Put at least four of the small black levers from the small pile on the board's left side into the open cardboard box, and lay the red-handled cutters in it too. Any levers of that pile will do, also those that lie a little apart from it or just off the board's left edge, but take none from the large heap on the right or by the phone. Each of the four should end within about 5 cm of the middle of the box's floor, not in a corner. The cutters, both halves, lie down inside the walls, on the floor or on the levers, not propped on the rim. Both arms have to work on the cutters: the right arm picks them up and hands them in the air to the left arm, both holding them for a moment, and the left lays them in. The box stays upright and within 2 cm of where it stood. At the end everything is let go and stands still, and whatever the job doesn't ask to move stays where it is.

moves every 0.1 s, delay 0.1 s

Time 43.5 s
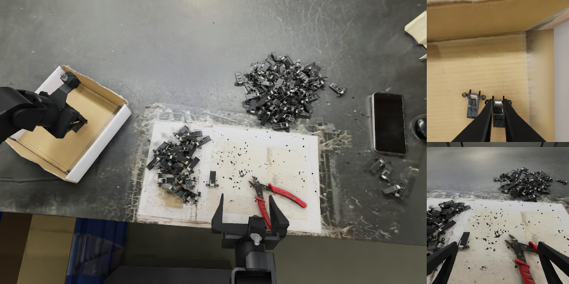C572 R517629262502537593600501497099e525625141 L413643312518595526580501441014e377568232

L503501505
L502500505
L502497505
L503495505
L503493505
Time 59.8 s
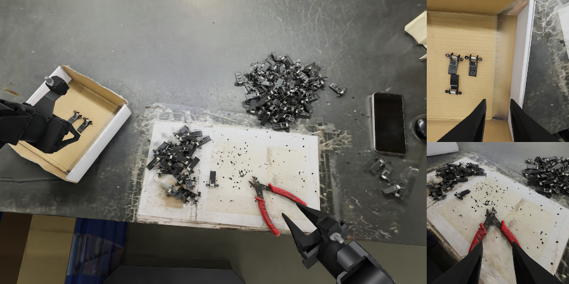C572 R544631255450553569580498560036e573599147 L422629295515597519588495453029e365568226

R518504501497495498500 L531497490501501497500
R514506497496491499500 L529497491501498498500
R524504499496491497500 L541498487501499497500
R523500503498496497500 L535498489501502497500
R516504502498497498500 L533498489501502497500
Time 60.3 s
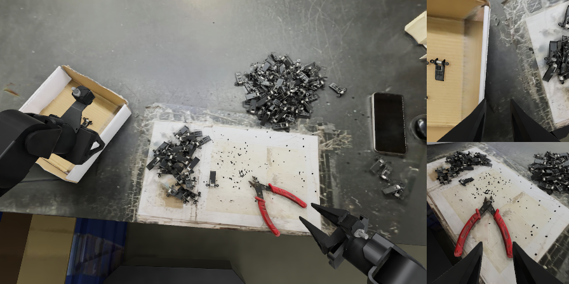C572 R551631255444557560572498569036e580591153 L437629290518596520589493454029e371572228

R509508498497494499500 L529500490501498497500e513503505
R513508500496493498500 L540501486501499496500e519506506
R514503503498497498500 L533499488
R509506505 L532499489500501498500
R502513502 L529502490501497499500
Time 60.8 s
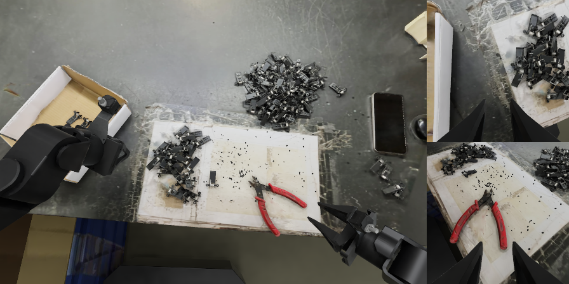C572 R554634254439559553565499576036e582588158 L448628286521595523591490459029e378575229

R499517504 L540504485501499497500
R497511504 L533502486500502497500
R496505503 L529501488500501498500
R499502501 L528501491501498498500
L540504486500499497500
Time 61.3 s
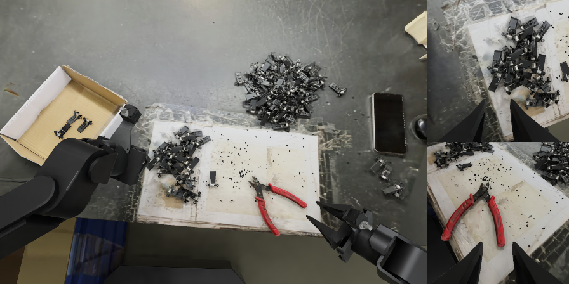C572 R554638255440559553566499575036e581589159 L461630282522594525592488464029e386579230

L532503487
L528503489500500498500
L526503492501497498500
L536506486500497498500
L530503489
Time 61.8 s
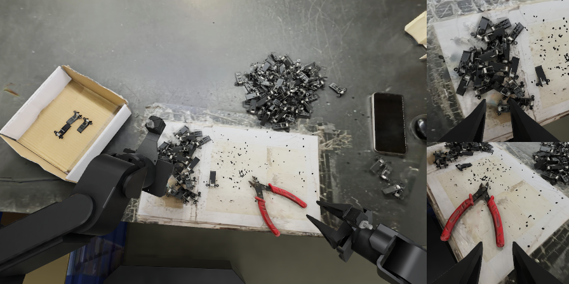C572 R554638255440559553566500575036e581589160 L475631276525593526593485466029e396583230

L526503491500500498500
L522505494501497499500
L527508490500496499500
L524504490
L517505494
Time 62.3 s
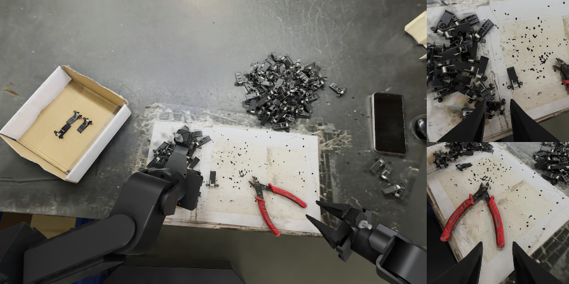C572 R554638255440559553566500575036e581589160 L491632270529592527593481468029e408586228

L510508500500498500500
L512511498
L516508494499499499500
L510504497
L503506501
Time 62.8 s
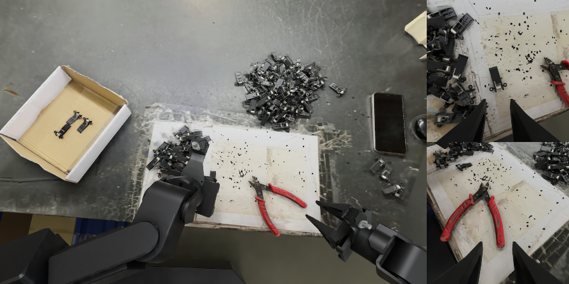C572 R554638255440559553566500575036e581589160 L496635268529592528593480469029e414588227

L500508503
L501510501
L502509500
L503509500
L502508501
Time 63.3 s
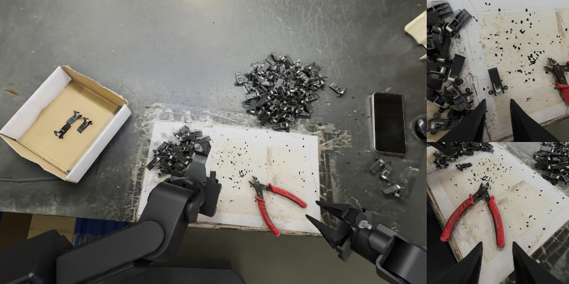C572 R554638255440559553566500575036e581589160 L496639269528592529593481470029e415589226

L501505500
L501502500
hold
hold
hold
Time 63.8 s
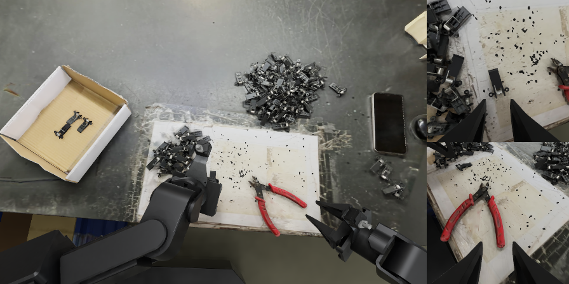C572 R554638255440559553566500575036e581589160 L496640269528592529593481470029e416590225

hold
hold
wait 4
L501505501
L502510502
L502512502
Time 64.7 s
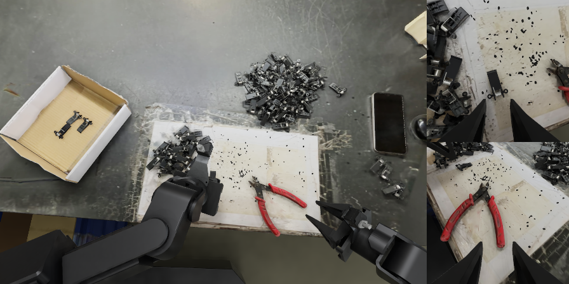C572 R554638255440559553566500575036e581589160 L497641270528592529593481469029e416590225

L501513501
L500511501
L500510500
L500509500
L501510500
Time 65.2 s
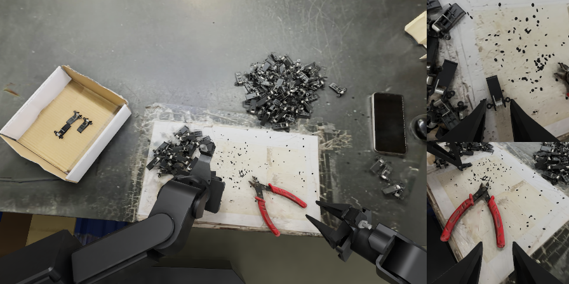C572 R554638255440559553566500575036e581589160 L498646271528592529593481469029e419591224

L500508500
L499505499
L499503499
L500502499
L500502499
L500502499
L500502498
L500502499
L500501499
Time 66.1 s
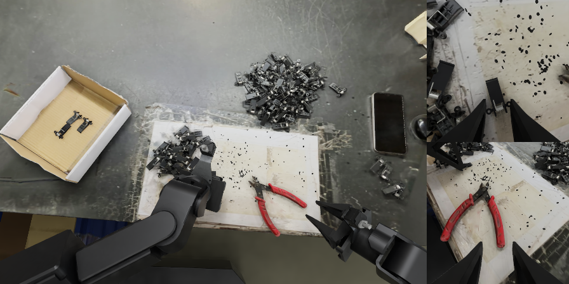C572 R554638255440559553566500575036e581589160 L498647271528592528593481470029e419591224

L499502499
L500501498
L499501499
L500501499
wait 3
L500501499500500500471
L500501499500500500471
L500499500500500500484
L500499501500500500485
L500499501501500500485
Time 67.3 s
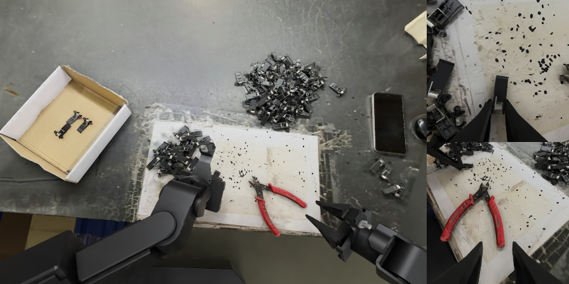C572 R554638255440559553566500575036e581589160 L498648271528592528594481471016e419591224

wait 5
L499491501
L499482501
L498469503501502501490
L495461507502504502490
L478466516503504502490
L462479519503503503490
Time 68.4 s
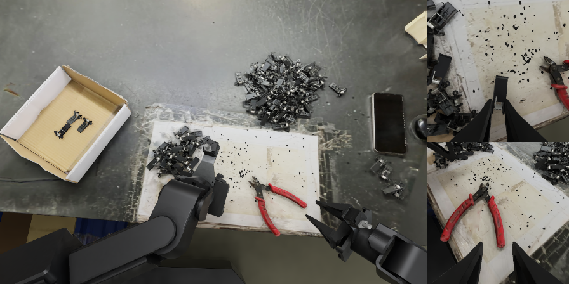C572 R554638255440559553566500575036e581589160 L499636270528593525592480467016e416588227

L457491517501501504490
L459492516501502504490
L464487514502504502490
L460486516502503502490
L469492512
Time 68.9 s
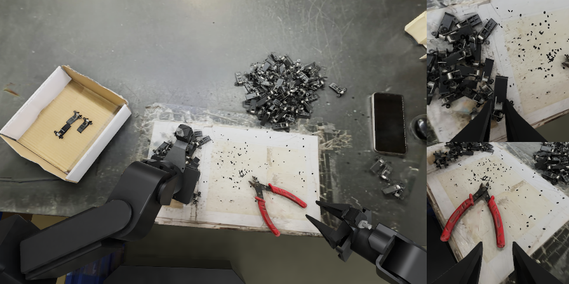C572 R554638255440559553566500575036e581589160 L481634275525594523591485462016e403583230

L470491513501500502490
L469489511500503502490
L458487516501502503490
L464490516502499503490
L469491513501501502490
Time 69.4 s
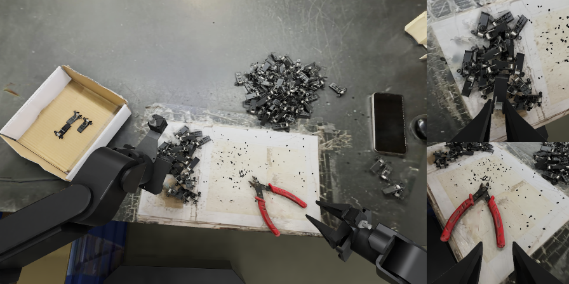C572 R554638255440559553566500575036e581589160 L466633280521595522591489460016e391580231

L470489510501504501490
L458486516501502502490
L463489515501499503490
L467489515502499502490
L469490513501502502490
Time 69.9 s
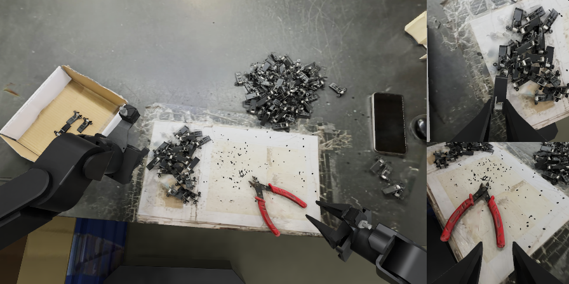C572 R554638255440559553566500575036e581589160 L456631282521596520588490454016e381576230

L457489516500501503490
L462490516501498503490
L464492516501498502490
L464493513500501502490
L452492518501500503490
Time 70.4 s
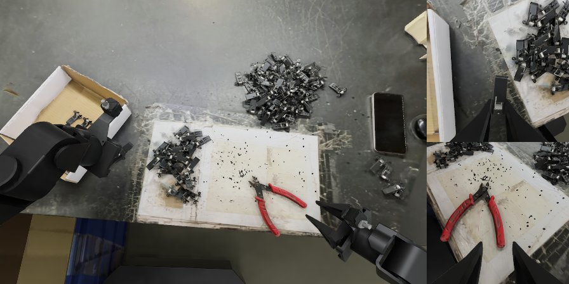C572 R554638255440559553566500575036e581589160 L444629285520596517585491448016e374572229

L459492517501497503490
L462494515501497503490e483482499
L465495513500501502490e484481499
L451493517501501505490
L458497514500497504490
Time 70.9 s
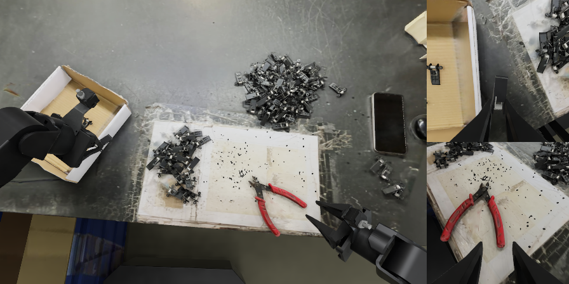C572 R554638255440559553566500575036e581589160 L432627290519597517583493445016e368567228

L461498513500498503490
L463496512500501503490
L452494516501500504490
L458494514501497503490
L463506512500497503490
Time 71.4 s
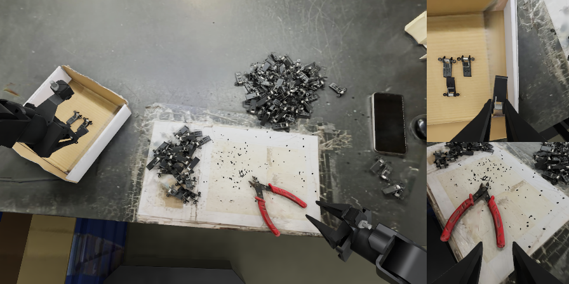C572 R554638255440559553566500575036e581589160 L417628295515598516582496443016e363563227

L470515510500501503490
L468517509499500504490
L475517507499499504490
L484517506500499503490
L492516505500500503490
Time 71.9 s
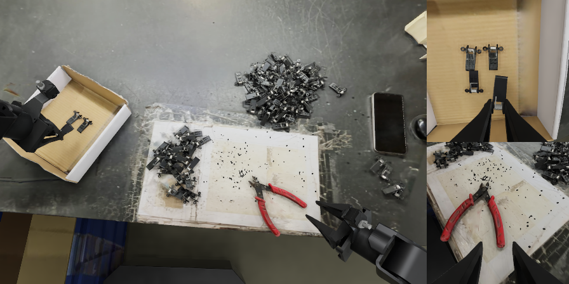C572 R554638255440559553566500575036e581589160 L405635299512598516581499442016e362562227

L497515502
L498510501
L496508501
L497507502
L499508501
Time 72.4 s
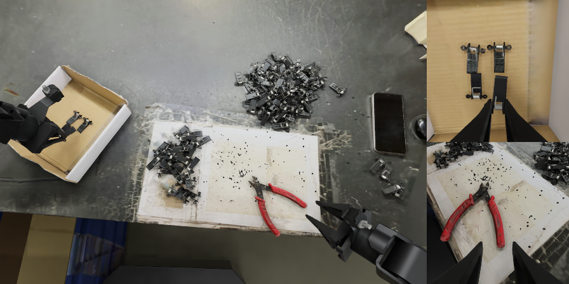C572 R554638255440559553566500575036e581589160 L404640299511598515581500442016e364564228

L500508501
L499508501
L498507501
L498505501
L499501502
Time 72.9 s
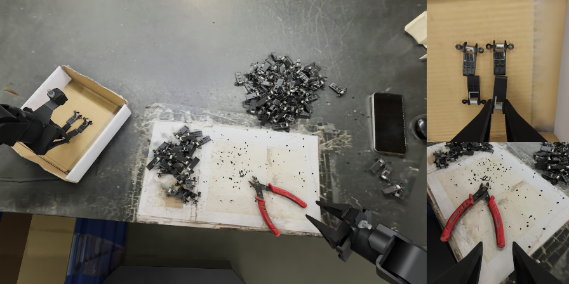C572 R554638255440559553566500575036e581589160 L404644299511598515581499442015e366565228

L499500502
hold
hold
hold
hold
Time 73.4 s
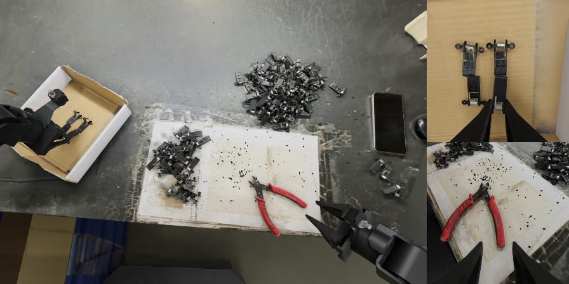C572 R554638255440559553566500575036e581589160 L404644299511598515581500441015e366565228

L500498501
L500498501
hold
R501498500 L500499501500501500517
R502496500500499500500 L500499500500501500517
R503494499 L499491500500500500515
R505493500500499500500 L499481500
R506494499500498499500 L505467500502504498500
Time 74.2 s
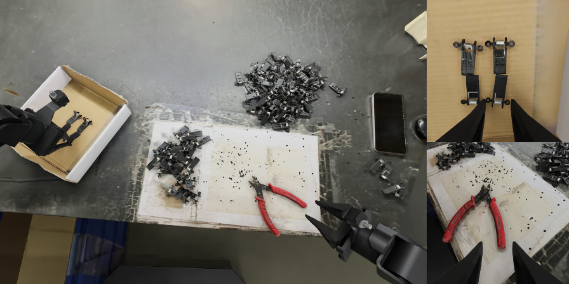C572 R553637255438559552564501577036e581588160 L405644298509599513580500441031e365565228

R508492500500498499500 L506458500504507496500
R508494500 L500470500503505497500
R507498500 L504472497503505496500
R505499499500499499500 L512470492503508495500
R505498499 L515463492504510495500
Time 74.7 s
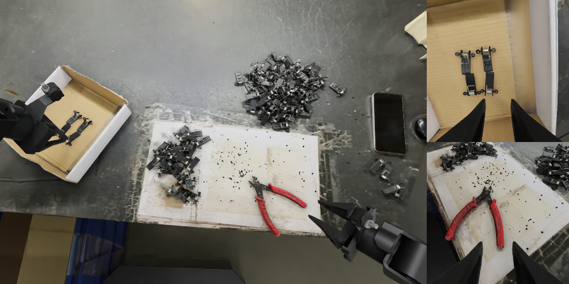C572 R554635255437558551563500578036e582587161 L409632297515598515574499433031e362561227

R505500501 L520467492504509495500
R504502501 L526475489504509494500
R503504501 L530481484503511494500
R502503500 L518486488502507496500e495504495
R501503500 L519488488503506496500e496506495
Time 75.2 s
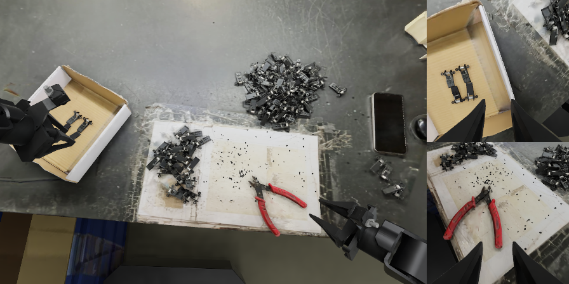C572 R555635256437559551562500578036e582587162 L422620291525595517561498421031e359559226

R501504500e503495503 L525490486503507496500
R500505500e502495504 L532491480502510496500
R501504498 L523494486502508497500
R505502500 L527493486502508496500
R505502500 L533492483502509496500
